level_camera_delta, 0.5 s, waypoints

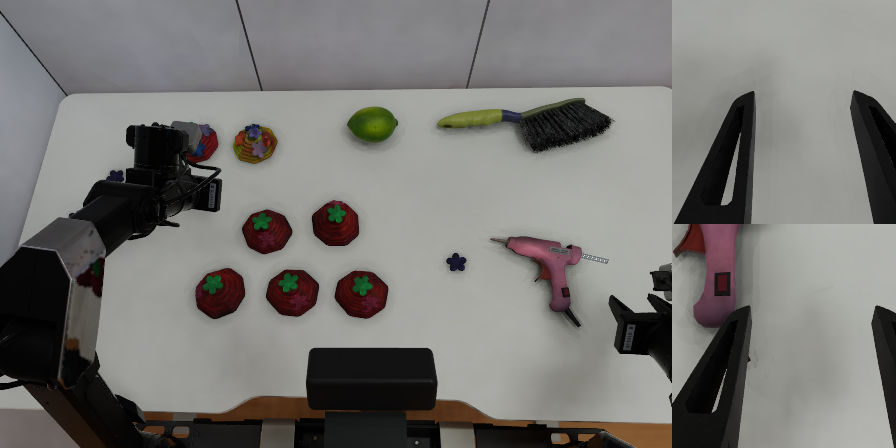R 366 731 211, -1 67 74, 100 0 1, 49. L -260 775 431, 11 82 56, 98 0 -19, 39. Camera 846, -5 91 42, 100 5 0

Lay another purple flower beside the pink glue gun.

R500500500500500500501 L396526532501478500501
